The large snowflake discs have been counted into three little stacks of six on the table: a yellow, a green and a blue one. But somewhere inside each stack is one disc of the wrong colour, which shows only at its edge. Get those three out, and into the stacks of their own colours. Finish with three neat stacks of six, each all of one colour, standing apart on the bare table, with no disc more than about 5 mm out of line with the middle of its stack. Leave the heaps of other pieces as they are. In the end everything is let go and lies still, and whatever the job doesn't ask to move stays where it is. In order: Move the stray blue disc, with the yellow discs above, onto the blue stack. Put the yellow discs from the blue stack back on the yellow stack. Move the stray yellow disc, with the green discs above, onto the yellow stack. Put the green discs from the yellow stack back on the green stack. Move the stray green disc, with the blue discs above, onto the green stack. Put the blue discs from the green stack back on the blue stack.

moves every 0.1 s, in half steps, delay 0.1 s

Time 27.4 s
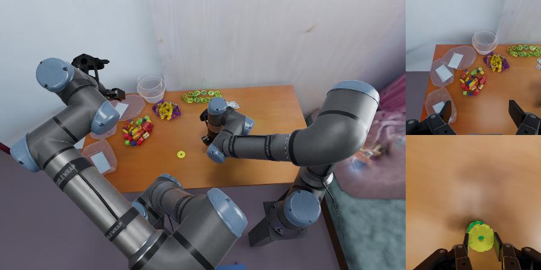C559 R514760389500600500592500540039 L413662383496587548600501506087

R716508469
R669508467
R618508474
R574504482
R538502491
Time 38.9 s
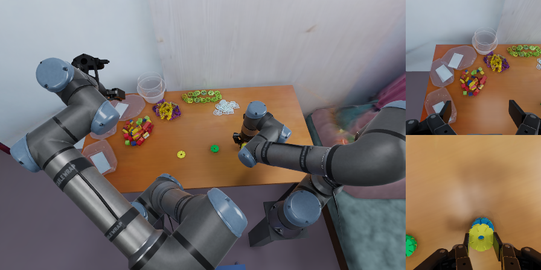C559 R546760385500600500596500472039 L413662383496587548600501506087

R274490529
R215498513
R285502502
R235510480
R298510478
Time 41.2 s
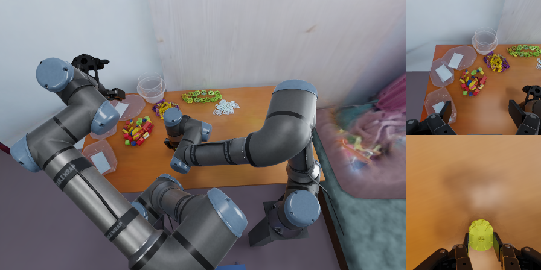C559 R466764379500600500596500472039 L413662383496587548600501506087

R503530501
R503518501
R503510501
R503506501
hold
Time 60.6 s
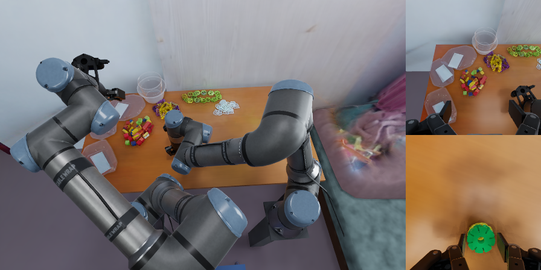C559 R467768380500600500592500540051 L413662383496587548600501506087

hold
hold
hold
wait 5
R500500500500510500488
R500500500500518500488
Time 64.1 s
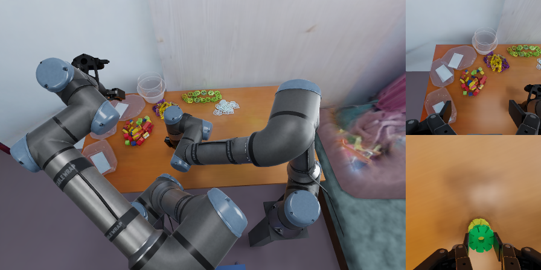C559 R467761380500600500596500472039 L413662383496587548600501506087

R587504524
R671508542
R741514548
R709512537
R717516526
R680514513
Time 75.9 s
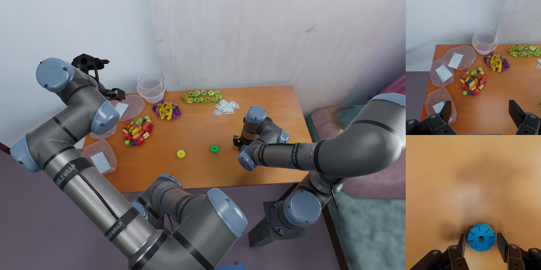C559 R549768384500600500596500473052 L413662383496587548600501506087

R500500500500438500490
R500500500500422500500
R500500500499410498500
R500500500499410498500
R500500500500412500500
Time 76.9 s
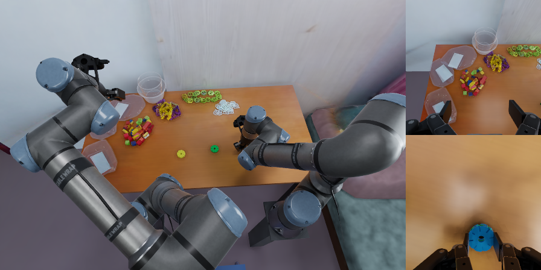C559 R548768384500600500593500537039 L413662383496587548600501506087

R502490499
R502472499
R500454500
R500458500
R500468500
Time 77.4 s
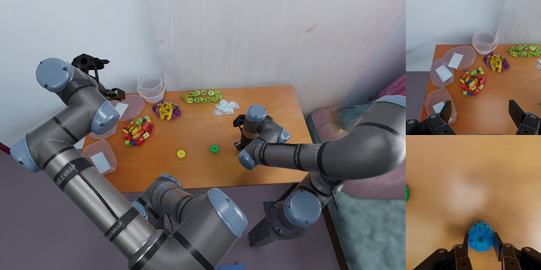C559 R549765384500600500592500540039 L413662383496587548600501506087

R500480500
R500490500
R500496500
hold
hold
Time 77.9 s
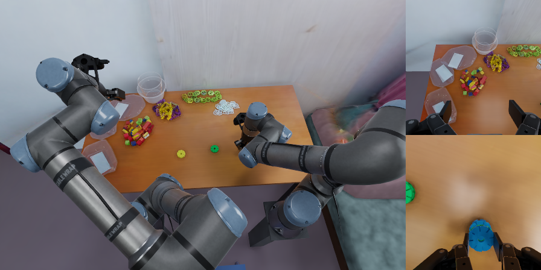C559 R549762384500600500592500540039 L413662383496587548600501506087

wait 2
R453498509
R349494522
R240496524
R265498518
R266502504
R341504497
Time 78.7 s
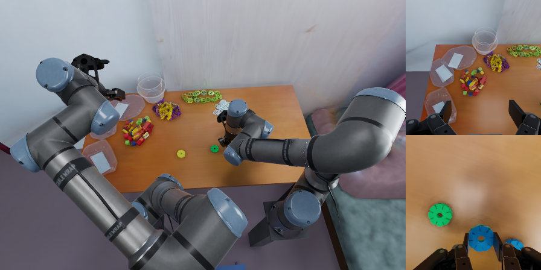C559 R530761387500600500592500540039 L413662383496587548600501506087

R397504494
R444504494
R471502496
R488502497
R495502498
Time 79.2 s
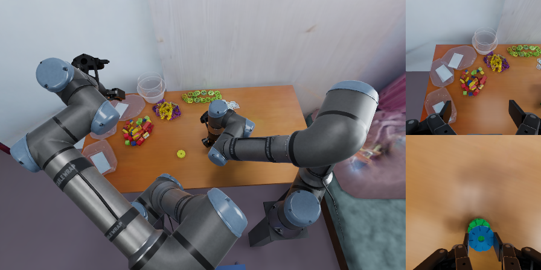C559 R510762387500600500592500540039 L413662383496587548600501506087

hold
hold
R504500500
R504500500
R504500500
R504500500
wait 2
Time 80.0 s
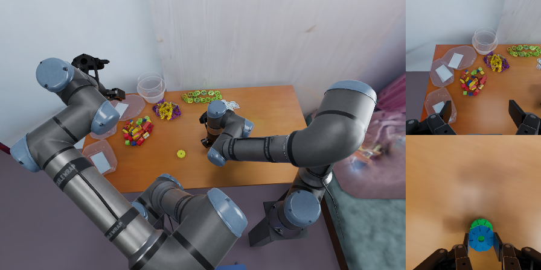C559 R510762387500600500592500540039 L413662383496587548600501506087

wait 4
R498512501
R501534502
R503546501
R504542500
R504530498
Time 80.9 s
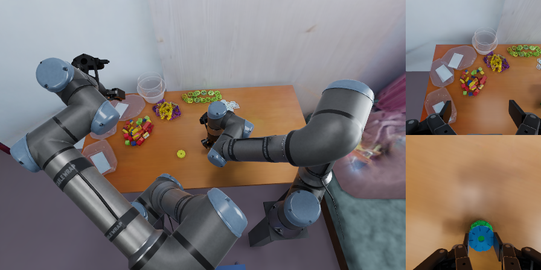C559 R510764387500600500592500540039 L413662383496587548600501506087

R504518498
R502510499
R502506499
R502504499
hold
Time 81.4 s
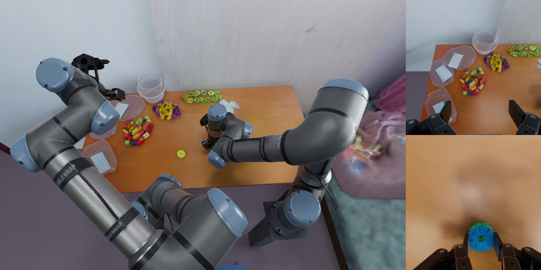C559 R510767387500600500592500540039 L413662383496587548600501506087

hold
R500502500500500500514
R500500500500500500512
R500502500500500500512
R500504500500500500512
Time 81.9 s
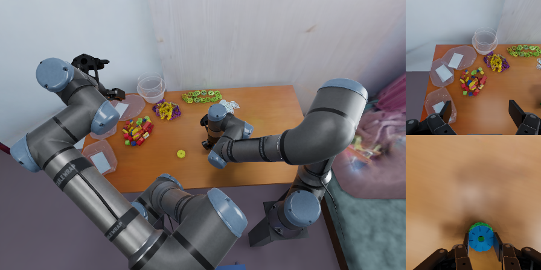C559 R510767387500600500592500540042 L413662383496587548600501506087

R500504500500500500508
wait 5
R500498500
R500494500
R500494500
R500494500
R500494500
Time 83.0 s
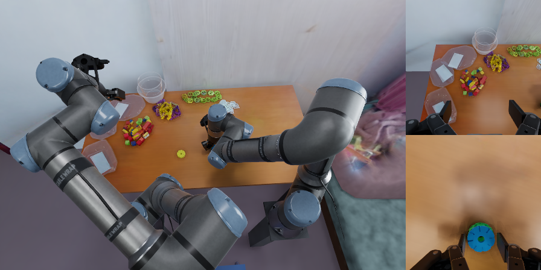C559 R510768387500600500592500540051 L413662383496587548600501506087

R498494501
R498496501
hold
hold
hold
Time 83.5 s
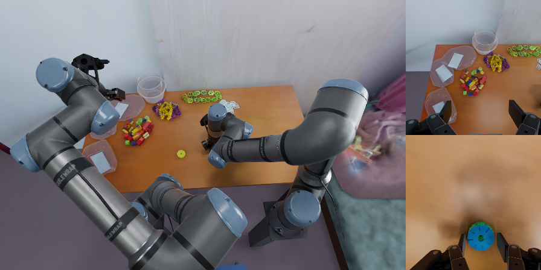C559 R510767387500600500592500540051 L413662383496587548600501506087

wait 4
R500500500500508500488
R500500500500518500488
R500500500500542500488
R500500500500562500490
R500500500500580500500
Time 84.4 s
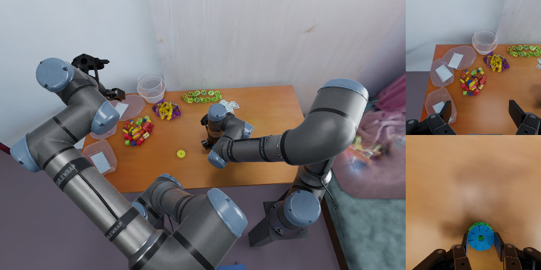C559 R510767387500600500594500533041 L413662383496587548600501506087

R500500500500590500500
R500500500500590500500
R500500500500588500500
R500500500500568500494
R500500500500548500494
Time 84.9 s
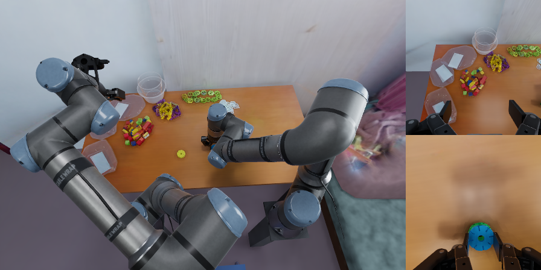C559 R510767387500600500599500489040 L413662383496587548600501506087

R500500500500530500494
R500500500500518500490
R500496500500510500490
R500490500
R500472500
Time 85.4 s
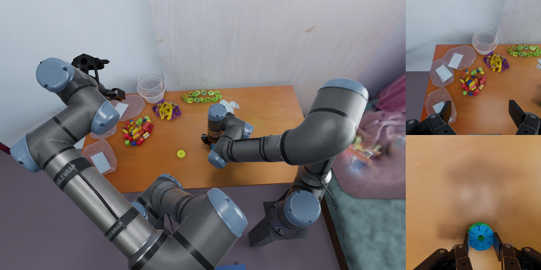C559 R510767387500600500596500473039 L413662383496587548600501506087

R500454500
R500458500
R500468500
R500480500
R500490500
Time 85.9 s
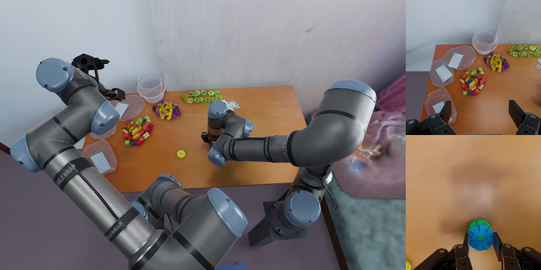C559 R510762387500600500596500472039 L413662383496587548600501506087

R500496500
hold
hold
hold
hold
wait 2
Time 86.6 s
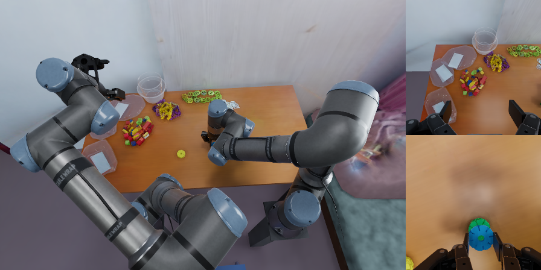C559 R510761387500600500596500472039 L413662383496587548600501506087

hold
hold
hold
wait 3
R550498502
R658498501
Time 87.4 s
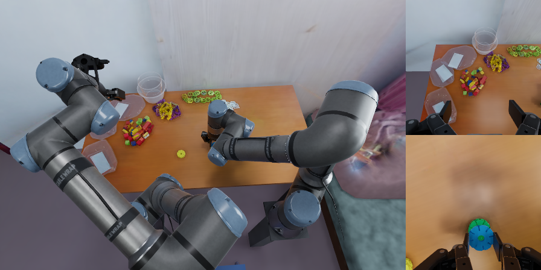C559 R510761387500600500596500472039 L413662383496587548600501506087

R759502488
R735502486
R723506474
R651506476
R594504483
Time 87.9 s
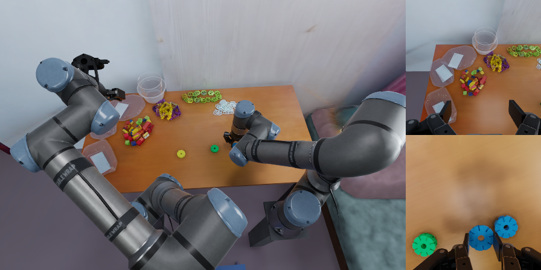C559 R539762386500600500596500472039 L413662383496587548600501506087

R551502491
R524500495
R511500499
R504498500
hold
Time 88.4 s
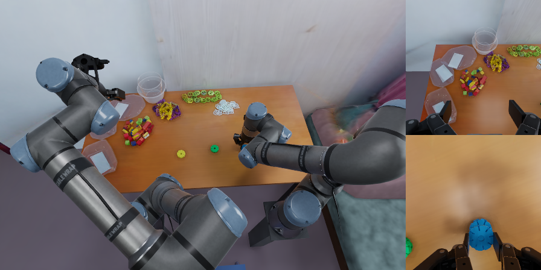C559 R548762384500600500596500472039 L413662383496587548600501506087

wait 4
R498512501
R498534501
R500546500
R501542497
R501530497
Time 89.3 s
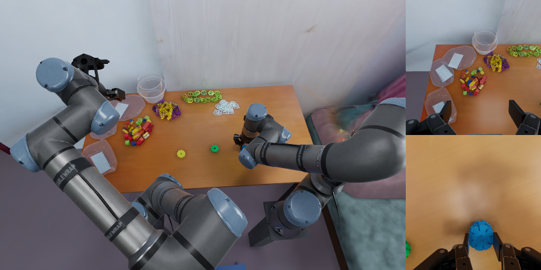C559 R548765384500600500596500472039 L413662383496587548600501506087

R501518497
R501510497
R501506497
R502504499
hold
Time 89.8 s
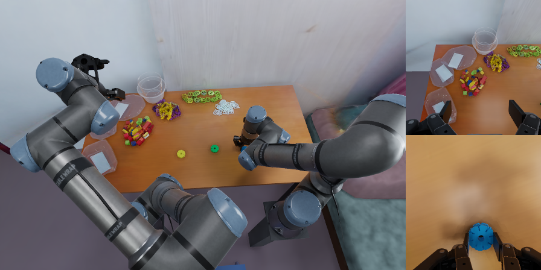C559 R549768384500600500596500472039 L413662383496587548600501506087

hold
R500500500500500500514
R500500500500500500513
R500500500500500500513
R500498500500500500513
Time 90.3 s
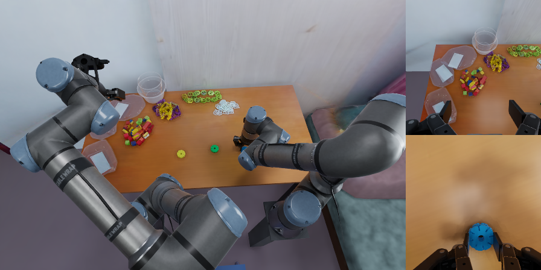C559 R549768384500600500596500472041 L413662383496587548600501506087

R500462500500500500508
R500426500
R498390501
R498366501
R498392501
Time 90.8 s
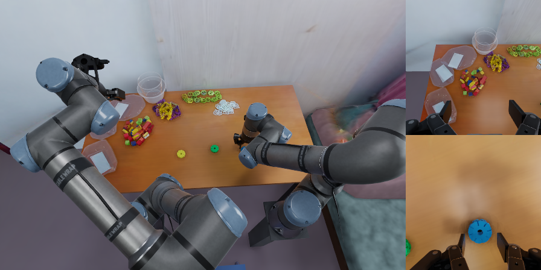C559 R549761384500600500596500472052 L413662383496587548600501506087

R500422500
R500454500
R500476500
R500488500
R498494501
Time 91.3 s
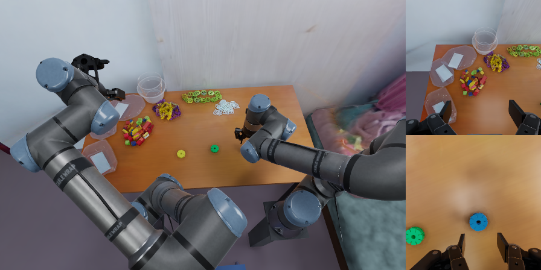C559 R549750384500600500596500472052 L413662383496587548600501506087

hold
hold
hold
hold
hold
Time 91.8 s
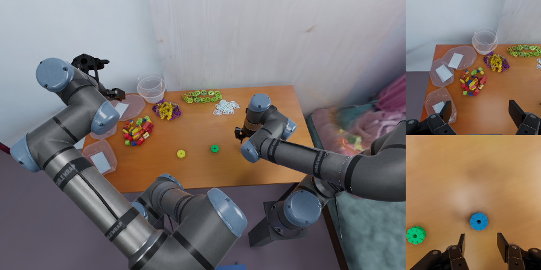C559 R549749384500600500596500472052 L413662383496587548600501506087

hold
hold
hold
hold
hold
